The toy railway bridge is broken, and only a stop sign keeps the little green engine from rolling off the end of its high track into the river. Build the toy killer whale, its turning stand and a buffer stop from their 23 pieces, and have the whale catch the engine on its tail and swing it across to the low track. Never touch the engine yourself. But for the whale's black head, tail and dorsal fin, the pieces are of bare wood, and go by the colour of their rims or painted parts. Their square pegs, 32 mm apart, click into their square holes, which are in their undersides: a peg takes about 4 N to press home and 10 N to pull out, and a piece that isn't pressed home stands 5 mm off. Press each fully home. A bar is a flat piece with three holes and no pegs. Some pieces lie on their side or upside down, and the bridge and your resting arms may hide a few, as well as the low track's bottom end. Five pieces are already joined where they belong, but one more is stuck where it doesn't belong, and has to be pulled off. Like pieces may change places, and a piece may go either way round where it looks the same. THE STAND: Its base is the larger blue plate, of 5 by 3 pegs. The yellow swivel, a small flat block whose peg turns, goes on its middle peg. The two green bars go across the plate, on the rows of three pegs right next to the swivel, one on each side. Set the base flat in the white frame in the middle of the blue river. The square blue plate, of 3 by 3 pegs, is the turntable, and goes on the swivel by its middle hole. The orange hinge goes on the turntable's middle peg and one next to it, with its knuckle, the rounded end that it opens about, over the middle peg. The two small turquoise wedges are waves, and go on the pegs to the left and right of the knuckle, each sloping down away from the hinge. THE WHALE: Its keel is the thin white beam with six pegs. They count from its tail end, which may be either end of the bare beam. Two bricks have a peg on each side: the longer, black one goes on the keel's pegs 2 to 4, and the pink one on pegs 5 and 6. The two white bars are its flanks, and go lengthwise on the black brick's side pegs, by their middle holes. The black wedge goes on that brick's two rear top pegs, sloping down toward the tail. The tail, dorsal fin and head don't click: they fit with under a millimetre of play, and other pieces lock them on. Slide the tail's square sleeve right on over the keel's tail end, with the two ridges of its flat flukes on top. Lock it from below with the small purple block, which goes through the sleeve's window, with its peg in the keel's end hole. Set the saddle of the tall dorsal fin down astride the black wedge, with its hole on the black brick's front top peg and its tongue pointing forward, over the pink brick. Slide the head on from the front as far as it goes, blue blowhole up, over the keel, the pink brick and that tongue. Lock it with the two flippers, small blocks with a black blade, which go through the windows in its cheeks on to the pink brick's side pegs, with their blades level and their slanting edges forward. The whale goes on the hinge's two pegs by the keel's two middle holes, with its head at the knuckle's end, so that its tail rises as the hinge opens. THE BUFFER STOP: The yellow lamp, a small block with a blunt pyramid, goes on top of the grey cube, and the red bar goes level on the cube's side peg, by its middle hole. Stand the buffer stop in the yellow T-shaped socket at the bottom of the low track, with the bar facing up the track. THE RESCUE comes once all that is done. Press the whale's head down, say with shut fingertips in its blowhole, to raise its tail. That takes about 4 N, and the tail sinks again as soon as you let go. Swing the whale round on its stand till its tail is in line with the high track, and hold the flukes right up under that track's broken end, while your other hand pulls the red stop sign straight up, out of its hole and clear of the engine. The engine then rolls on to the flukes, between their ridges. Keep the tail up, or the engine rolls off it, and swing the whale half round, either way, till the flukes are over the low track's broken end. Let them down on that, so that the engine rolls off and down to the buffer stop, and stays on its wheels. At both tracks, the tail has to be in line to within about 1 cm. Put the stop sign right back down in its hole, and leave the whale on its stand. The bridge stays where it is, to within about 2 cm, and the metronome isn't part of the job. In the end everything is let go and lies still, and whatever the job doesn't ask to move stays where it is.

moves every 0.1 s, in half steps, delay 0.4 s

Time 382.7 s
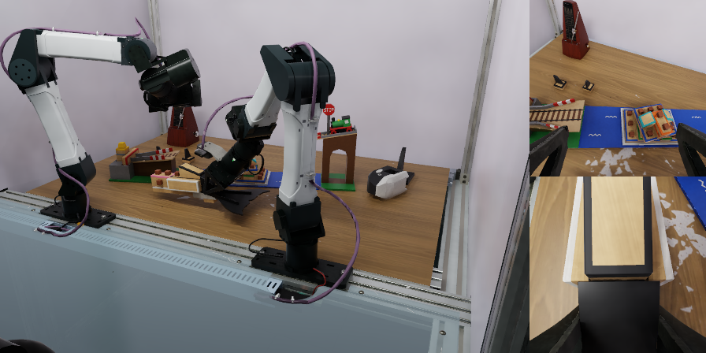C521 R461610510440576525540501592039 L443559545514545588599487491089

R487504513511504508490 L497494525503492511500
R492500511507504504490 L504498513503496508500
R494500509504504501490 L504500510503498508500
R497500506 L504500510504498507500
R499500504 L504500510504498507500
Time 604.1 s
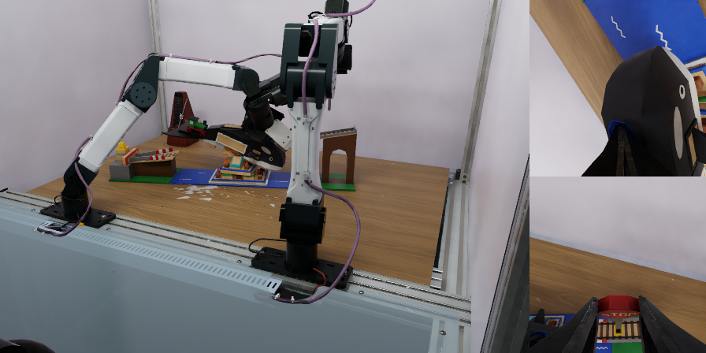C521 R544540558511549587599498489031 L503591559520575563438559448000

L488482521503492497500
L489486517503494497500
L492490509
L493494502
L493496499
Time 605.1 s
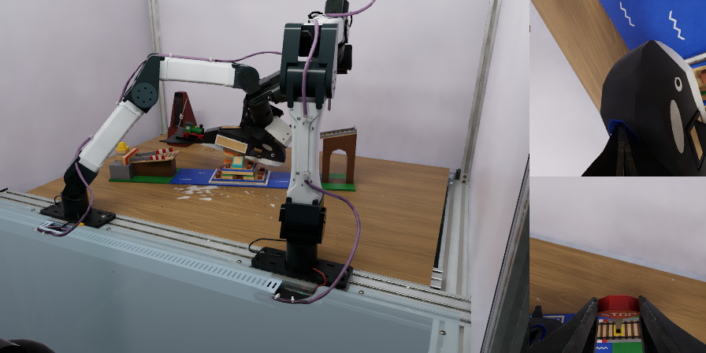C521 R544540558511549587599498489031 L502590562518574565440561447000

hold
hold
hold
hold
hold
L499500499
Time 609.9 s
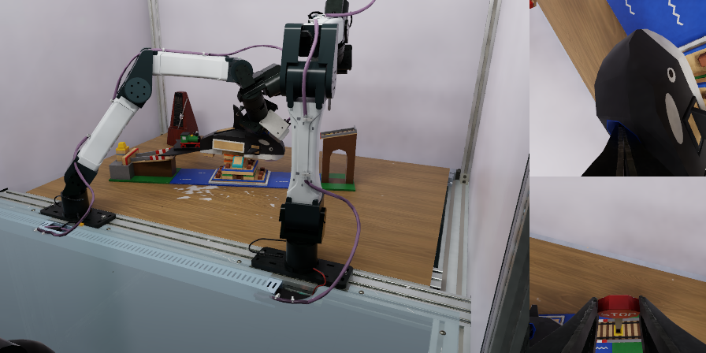C521 R544540558511549587599498489031 L499586563519575564441560447000

L499496501
L499496501
hold
hold
hold
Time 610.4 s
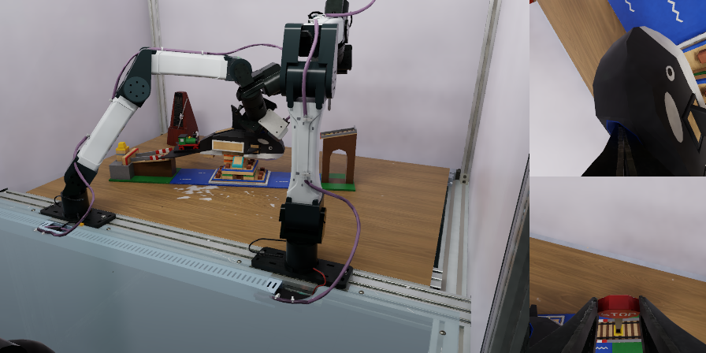C521 R544540558511549587599498489031 L498585563518575564440560447000

hold
hold
hold
hold
hold
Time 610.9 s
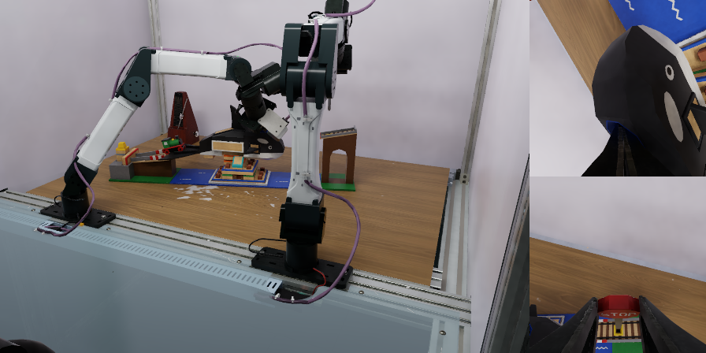C521 R544540558511549587599498489031 L497585563518575564440560447000

hold
hold
hold
hold
L501490499
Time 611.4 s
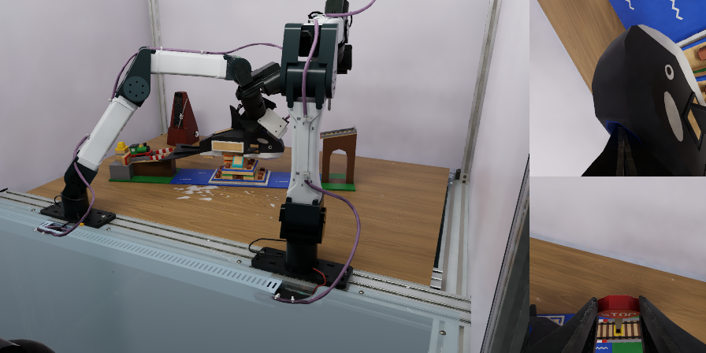C521 R544540558511549587599498489031 L497585563518575564440560447000

L501482496503500497500
L501472493
L500464492503500494500
R501480499 L500456489504500493500
R500458497503500500490 L498448487506500491500
R493426487509500503490 L500440486507500490500
R486408475514500505490 L503434483507500487500
R471398452517498511490 L504426484507500484500
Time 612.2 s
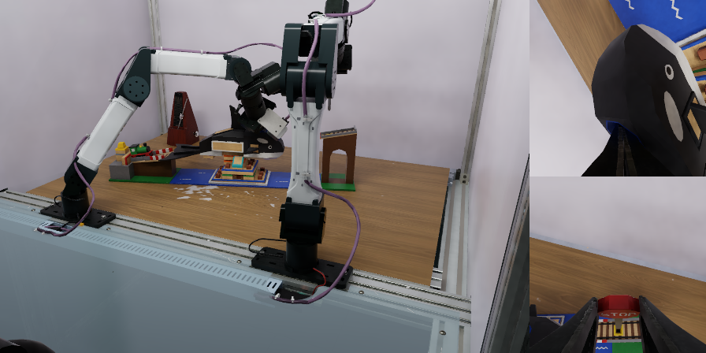C521 R544540558511549587599498489031 L497584563518575564440560447000

R458384431520498517490 L507418484508500483500
R435376403524492524490 L505402483508500480500
R419364382529486531490 L505384477508500480500
R411432391515476539490 L487360479508498477500
R408504411498468545490 L474340481511498474500
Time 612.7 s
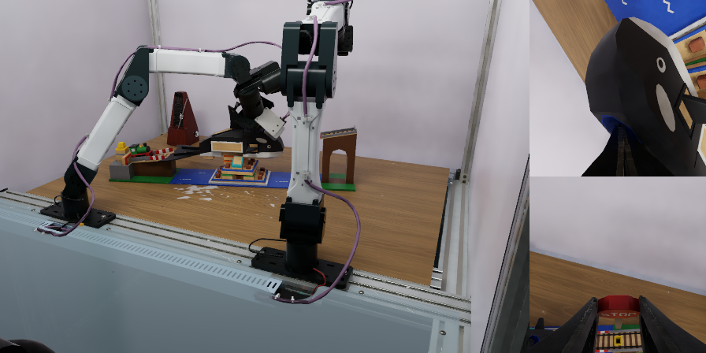C521 R543526557512541590599499488031 L495584562516576564438558447000

R440596470478472537490 L442346496505486469500
R473666522461478529490 L415350512500476463500
R513686561458490512490 L408368525492464456500
R538674573465498499490 L409394536487456453500
R556640571480506486490 L421430538482454455500
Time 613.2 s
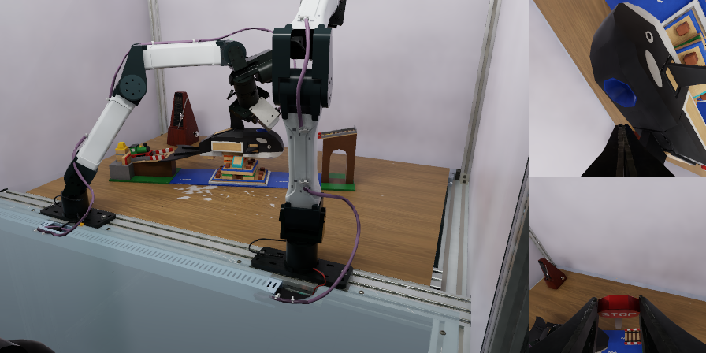C521 R530507539498527596599515498031 L490575559513577563435555447000

R566610564490510476490 L438454529481456456500
R571584556498512470490 L445462525481458456500
R574570550502514466490 L447456523481458454500
R567562540504514470490 L441446529485456452500
R560558530504514473490 L435442532485458452500
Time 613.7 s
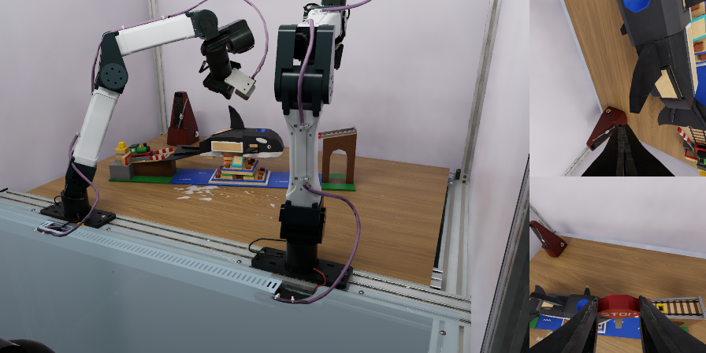C521 R531538549490549587598521499031 L471560565509580560455557431000

R543552519503512480490 L442444530491466458500
R533550509503508486490 L455448526497476463500
R523536505501506490490 L483454514502488469500
R517526503501504493490 L509458506507494473500
R514514500 L523458503510498476500
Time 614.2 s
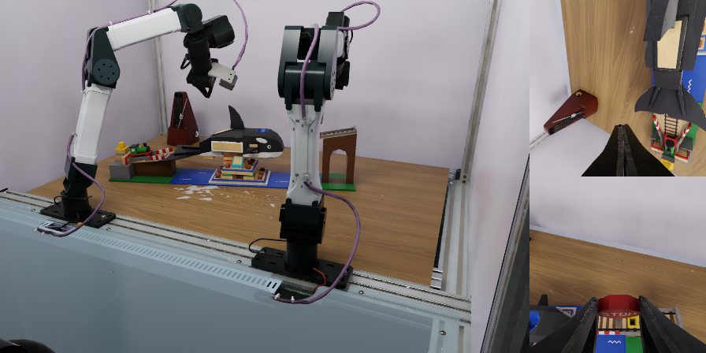C521 R541550557503550587600506493031 L455559572504587550483549415000

R513516498 L527458504511498474500
R511520497 L526456505512498476500
R510522496 L526456505512498476500
R508518494 L524456507512498479500
R507512496 L523460508511500480500
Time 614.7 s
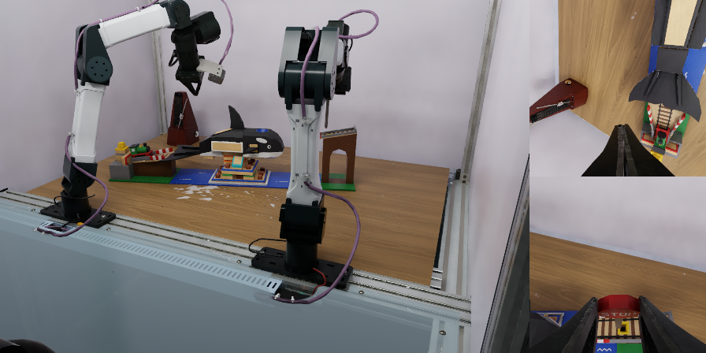C521 R543553558508548588600502490031 L447558574504589545492546411000

R504504499 L521470510510500484500
L516482507507500490500
L510492504
L504498501
hold
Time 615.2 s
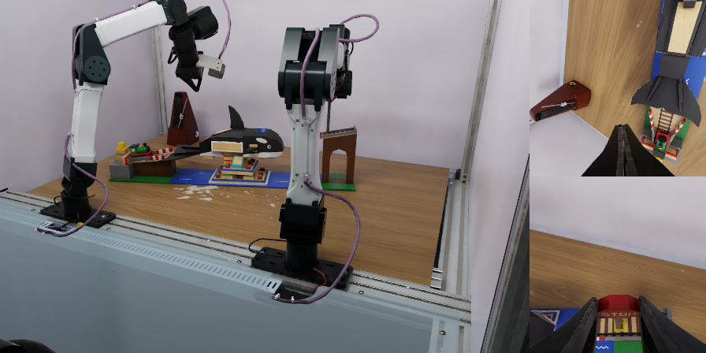C521 R544556557509549587599501490031 L449555574509587548496548413000

hold
hold
R500502500
R500506500
R500508500
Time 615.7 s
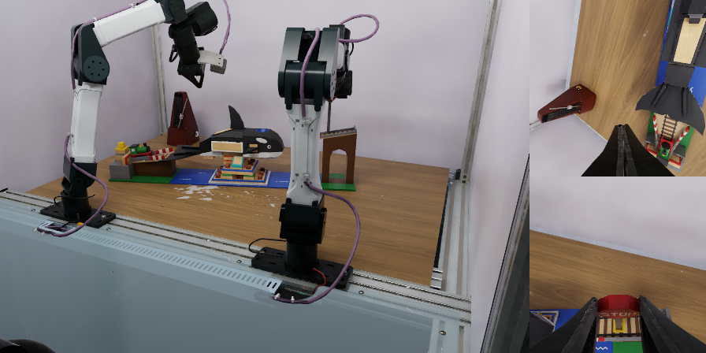C521 R544556558509549587599500489031 L450553575513586550498551414000

R501512501501500501490
R501506501
hold
hold
R499496501
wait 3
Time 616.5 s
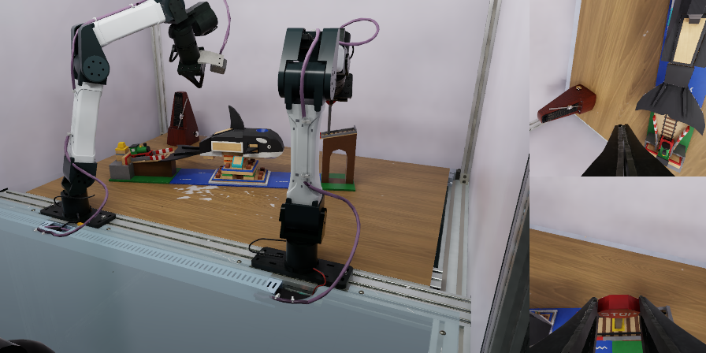C521 R545558557509549587599501489031 L450553575513586550498551414000

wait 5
R497500500
R494500500501498501490
R494500500
R494498500
R496494501
R496492501
R496494501
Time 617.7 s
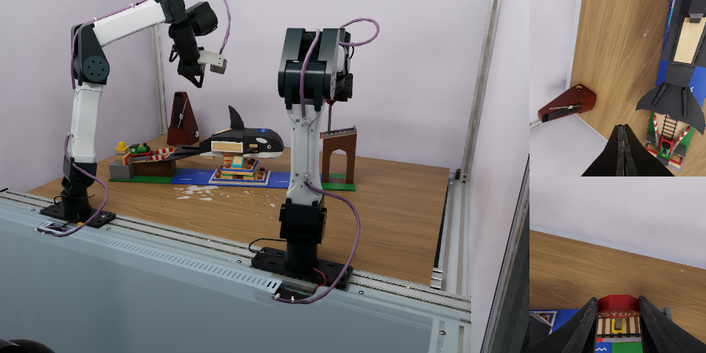C521 R545558558509548587599500489031 L450553575513586550498551414000

R497494500
R497494500
R497494500
R499496499
R500496500
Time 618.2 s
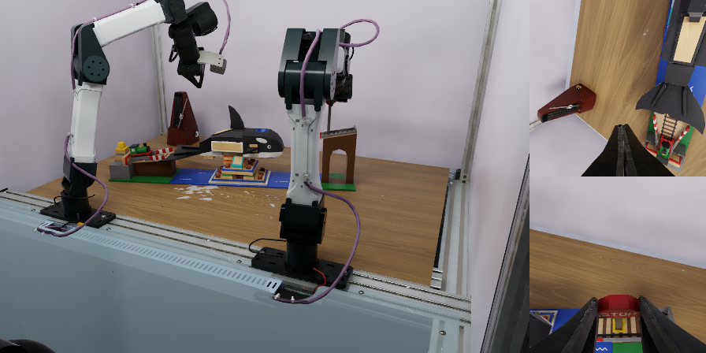C521 R544558558509548587599501490031 L450553575512586550498551414000

R500496500
R500496500
R500496500
R501496499
R500496500
R500496500
R500496500
R501496499
R500496500
R499496499
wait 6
R500506503
R501510504497500500490
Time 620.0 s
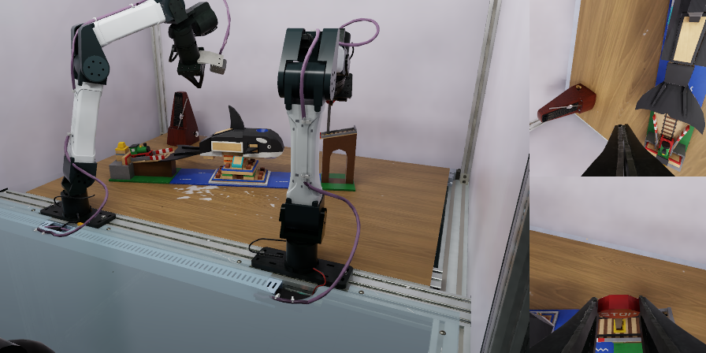C521 R544557558508548588599501490031 L450553575512586550498551414000

R501514504
R503518506494500500490
R503518506
R503518506
R503518506
R503518506
R503518506
R503516506
R503512503
R501504501
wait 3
R501504499
R500512497
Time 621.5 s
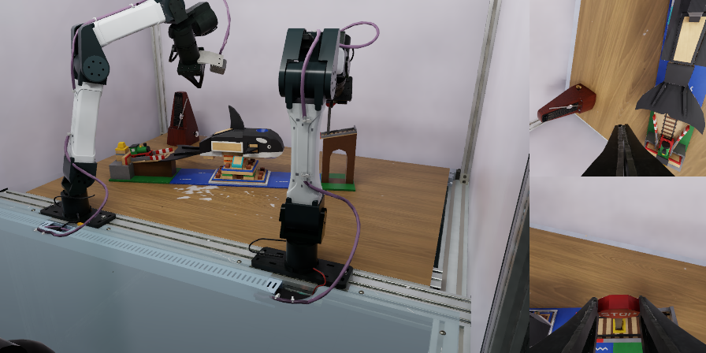C521 R544560558508549587599501490031 L450553575512586550498551414000

R500518497
R499526499501500499490
R499532496
R499536496
R499536496
R499532496
R498536493500500500490
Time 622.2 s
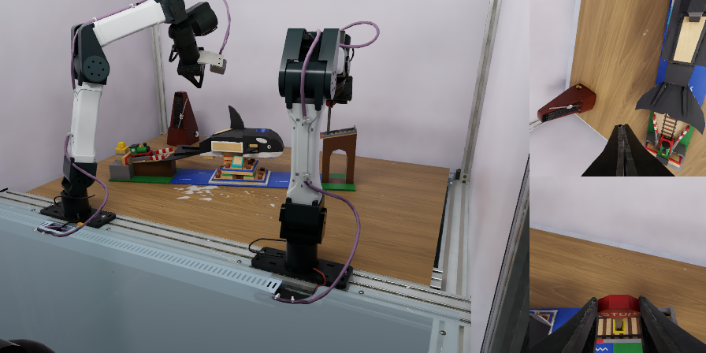C521 R545560558508549587599501490031 L450553575512586550498551414000

R498542490496500501490
R498526493500500500490
R499508496503500500490
R499508496
R499508496
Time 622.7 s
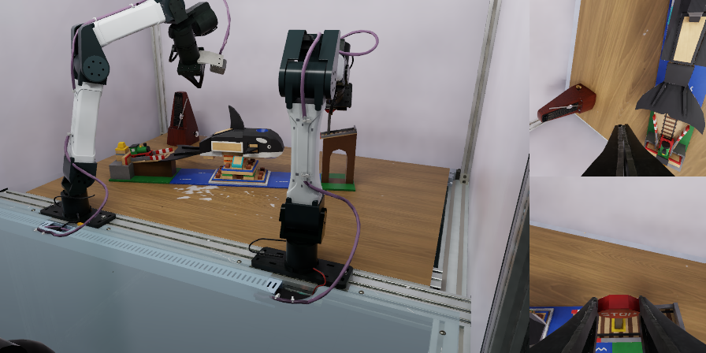C521 R545564558509549587599501490031 L450553575512586550498551414000

R499506496
R499506496
R499508496
R497506497
R497502497
R497502497
R499502496
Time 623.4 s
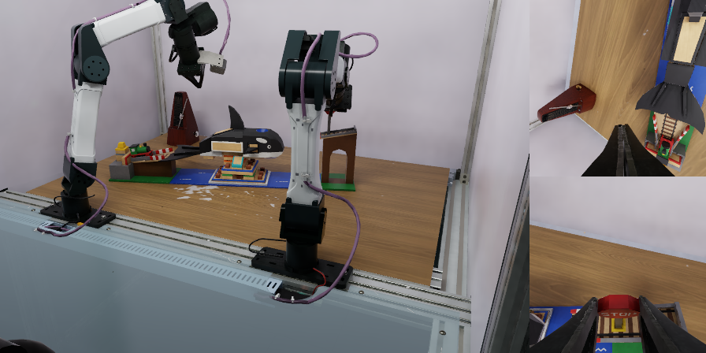C521 R545565558509549587599501490031 L450553575512586550498551414000

hold
hold
hold
hold
R500502497499500499515
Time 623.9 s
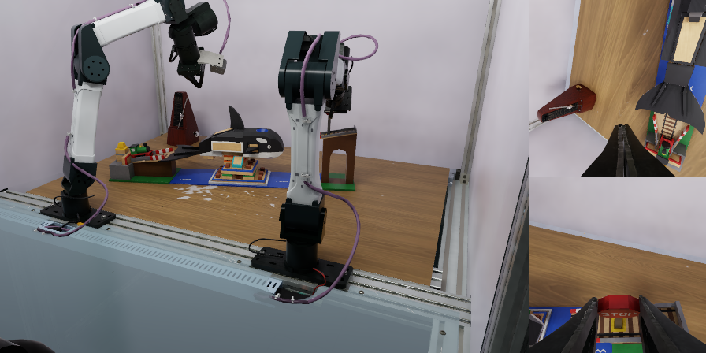C521 R545566558509548587599501490031 L450553575512586550498551414000

R499502499499500499515
R499502499499500499513
hold
hold
hold
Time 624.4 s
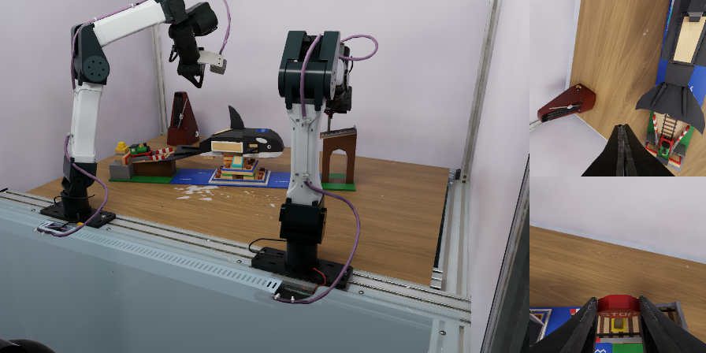C521 R545566558509548587599501490038 L450553575512586550498551414000

R500488483
R498480467
R497470446
R494466438
R497478446
R497490455
R497504463492498503500
R497510466492498503500
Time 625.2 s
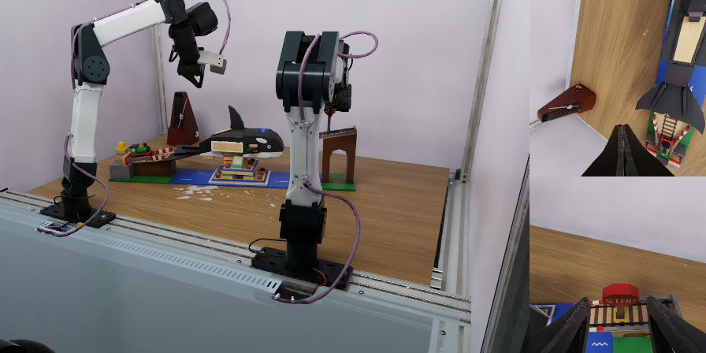C521 R544562553509547588599500489045 L450553575512586550498551414000

R495508470492498503500
R495506476494496503500
R494504480496496501500
R497506483
R497506480
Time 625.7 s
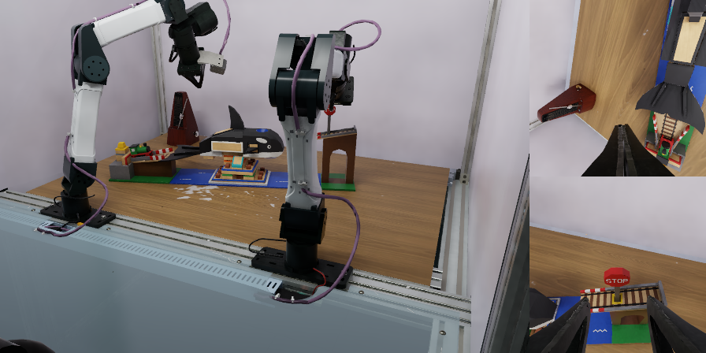C521 R543557545510546588599500488045 L450553575512586550498551414000

R497504480
R497504483
R497506489
R497512494
R500514497494498503500
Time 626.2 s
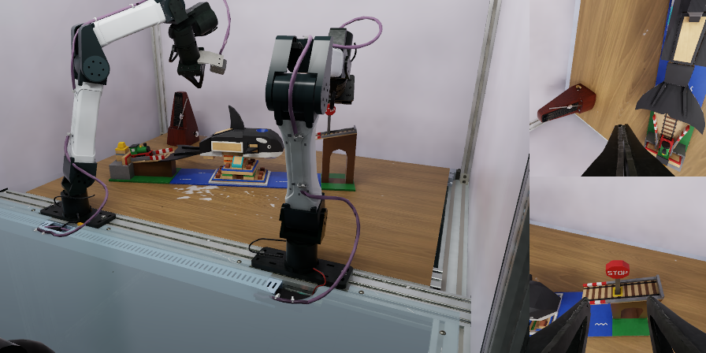C521 R543556542510546588599500489045 L450553575512586550498551414000

R500514497
R501512499
R500510500
R499508501
R500506503
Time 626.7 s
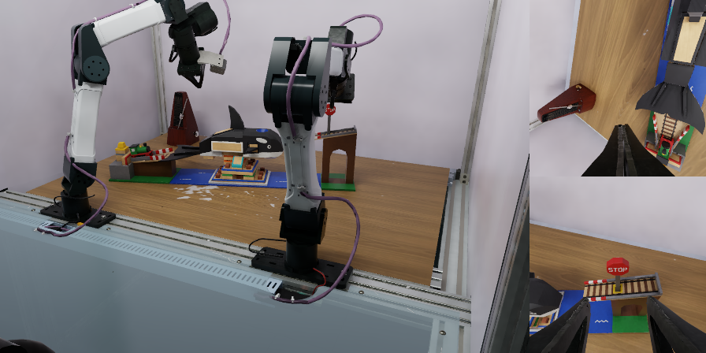C521 R543555540510546588599500489045 L450553575512586550498551414000

R500504503
R500504503
R500504503
R501504504
R501504504
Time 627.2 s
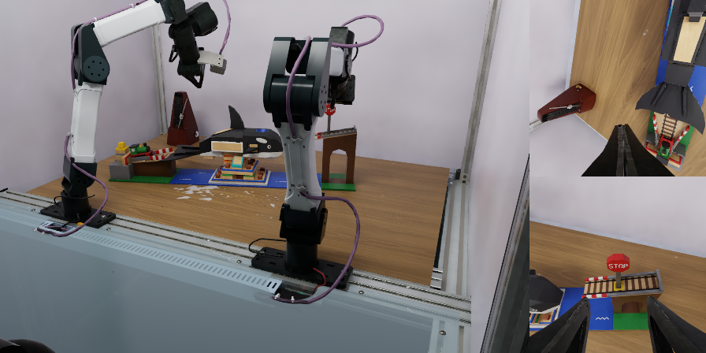C521 R542556540509548588599501490045 L450553575512586550498551414000

R501502501
hold
R500496500
R500496500
R500496500
R500496500 L500500500500500500540
R500496500 L500500500500500500540
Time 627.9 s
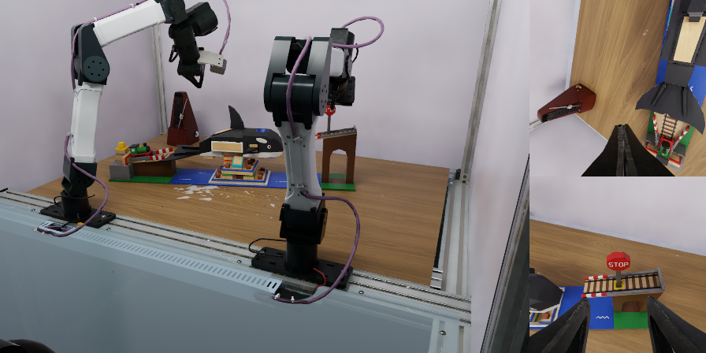C521 R543557540508549587599501490045 L450553575512586550498551414000

R500496500 L500500500500500500540
L500500500500500500540
R500496500 L500500500500500500540
R500496500 L500500500500500500530
R500496500 L500500500500500500511
R503496500 L500500500500500500505
R503496500
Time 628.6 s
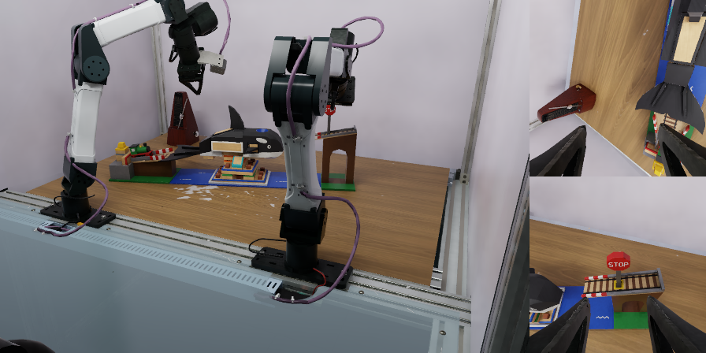C521 R543557540508549587599501490045 L450553575512586550498551414069

hold
hold
hold
hold
hold
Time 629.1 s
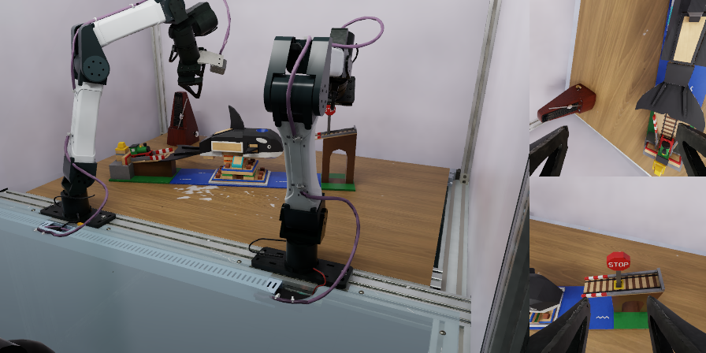C521 R543557540508549587599501490045 L450553575512586550498551414088

hold
hold
hold
hold
hold
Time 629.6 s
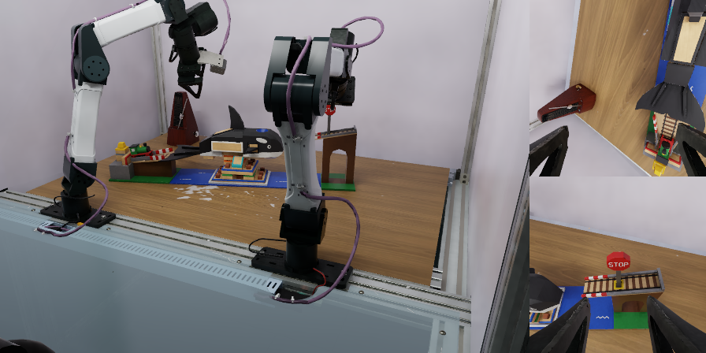C521 R543557540508549587599501490045 L450553575512586550498551414088

hold
hold
hold
hold
hold
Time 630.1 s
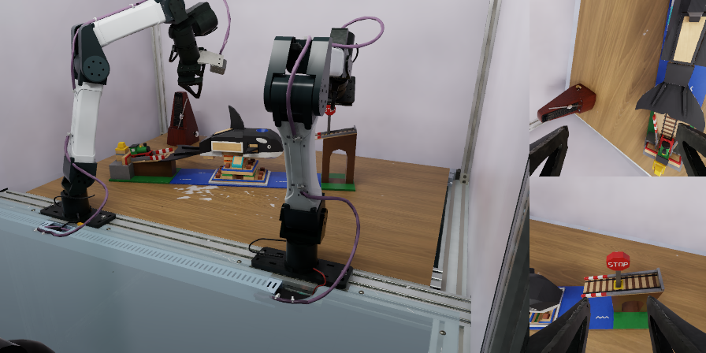C521 R543557540508549587599501490045 L450553575512586550498551414088

done
